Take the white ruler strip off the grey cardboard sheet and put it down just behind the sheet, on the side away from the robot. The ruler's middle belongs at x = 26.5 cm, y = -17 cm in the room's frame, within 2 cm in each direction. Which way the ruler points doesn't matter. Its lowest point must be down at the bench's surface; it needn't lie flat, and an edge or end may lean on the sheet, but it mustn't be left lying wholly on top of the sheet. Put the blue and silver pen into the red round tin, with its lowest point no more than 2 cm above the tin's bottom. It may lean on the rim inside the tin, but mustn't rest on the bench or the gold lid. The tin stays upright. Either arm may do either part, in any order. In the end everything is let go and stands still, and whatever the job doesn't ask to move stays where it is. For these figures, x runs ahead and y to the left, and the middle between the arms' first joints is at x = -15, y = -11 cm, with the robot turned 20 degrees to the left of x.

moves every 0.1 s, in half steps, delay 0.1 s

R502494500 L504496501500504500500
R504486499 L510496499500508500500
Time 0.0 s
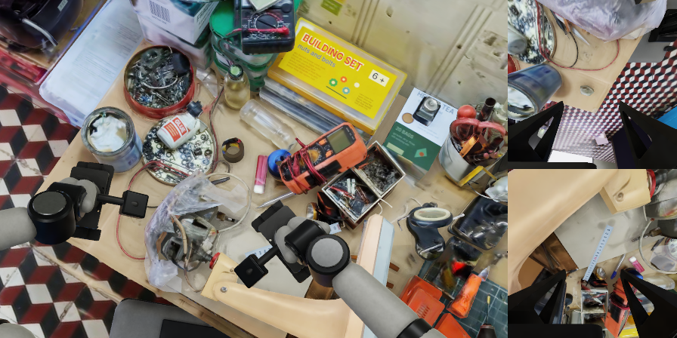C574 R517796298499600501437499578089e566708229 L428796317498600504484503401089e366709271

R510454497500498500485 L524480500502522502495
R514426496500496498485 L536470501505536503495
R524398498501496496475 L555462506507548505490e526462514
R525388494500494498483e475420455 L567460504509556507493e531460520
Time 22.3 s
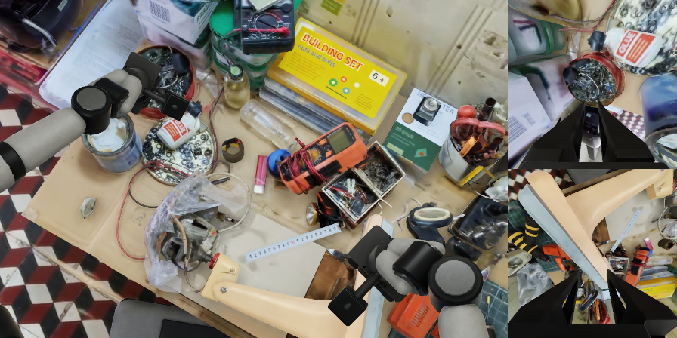C574 R550762283499600500429499570045e553682203 L449801383515590540452542423021e394721296

L497500494
L497498494
L499500494
L497500496
L497500496
L497500496
L497500496
L497500496
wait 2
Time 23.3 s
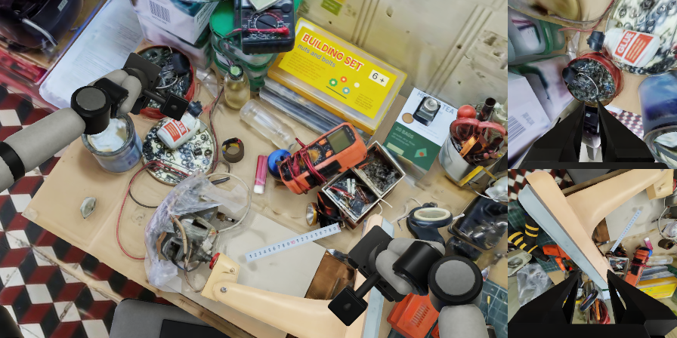C574 R550762283499600500429499570045e554682203 L449801383514591540453541422021e394721296

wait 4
R495500505
R490500512500502500500
R465498534500512500500
R437498554500518500500
R416508573500522502491
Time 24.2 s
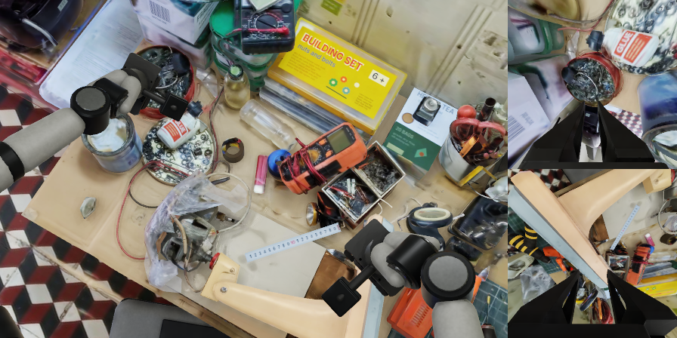C574 R545762288500600500436501577045e556685207 L449801382514591539453541422021e394721296

R413518580500526502491
R424554570500526502491
R436584558499526504500
R463612536496524503500
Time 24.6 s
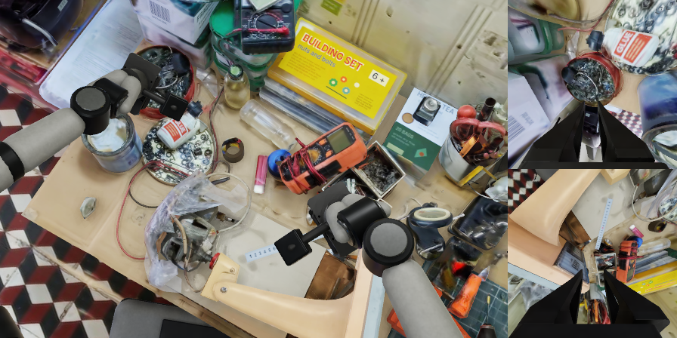C574 R533771303501600501455500589031e561693220 L449801382514591539453541422021e394721296

R475622524499522504500
R488630514498520502500e509560557
R490634512498514502500e504564556
R488618514
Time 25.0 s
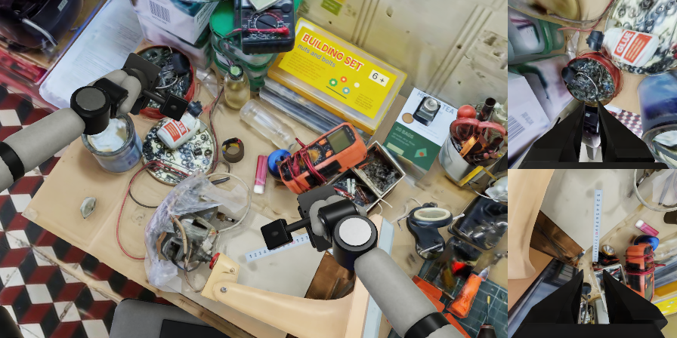C574 R531797305500600498468502595031e564705232 L449801382514591539453541422021e394721296

R490606516
R490588503
R489570496
R492536503
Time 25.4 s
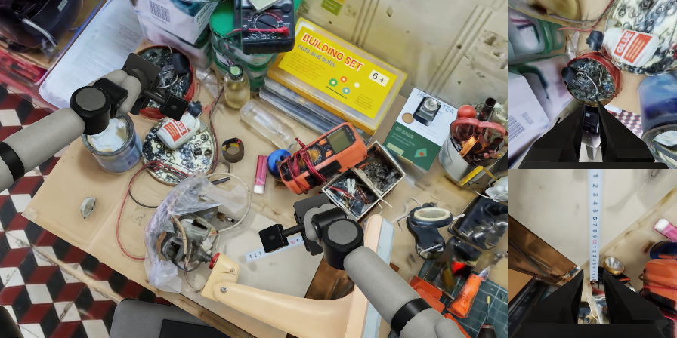C574 R530814307500600499468501595031e564715238 L449801382514591539453541422021e394721296

R494518503
R494506503
R494504503
R496504503
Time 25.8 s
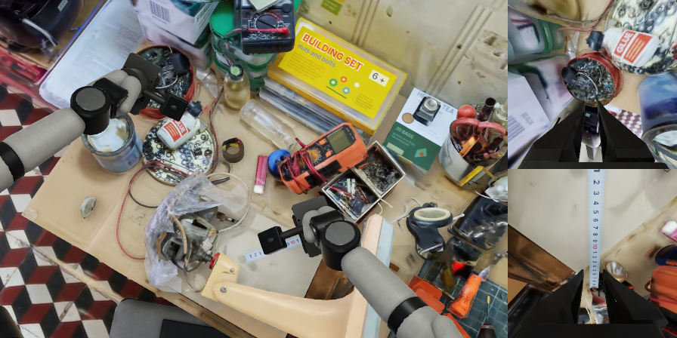C574 R530816307500600499468501595031e564717239 L449801382514591539453541422021e394721296

R496502503
R496502503
R496502503
R496502503
R496502503
R496502503
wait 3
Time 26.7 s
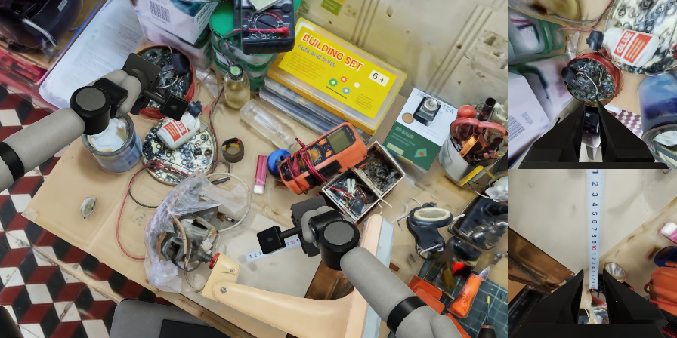C574 R530816308499600499468500595031e564718239 L449801382514591539453541422021e394721296

hold
R500504500
R500508500
R498512500
R498510500
R498510500
R498510500
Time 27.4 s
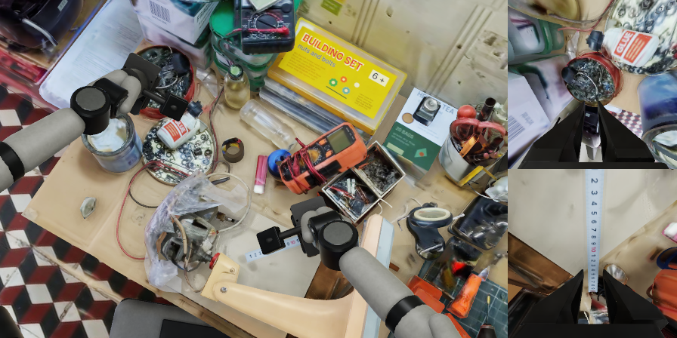C574 R530819308500600500468500595031e564719240 L449801382514591539453541422021e394721296

R498510500
R498510500
R500510500
R498510500
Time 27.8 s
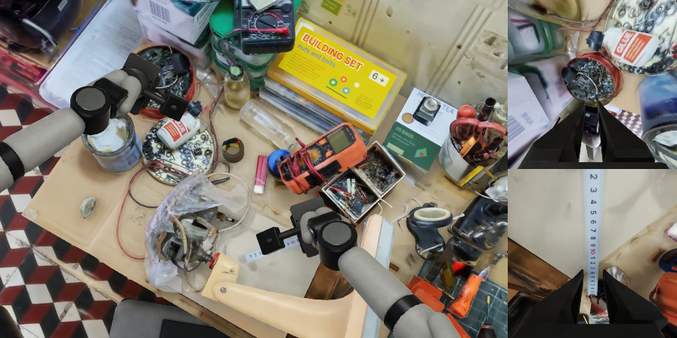C574 R530821308500600500468500595031e564720241 L449801382514591539453541422021e394721296

R498510500
R498510500
R500510500
R500500500
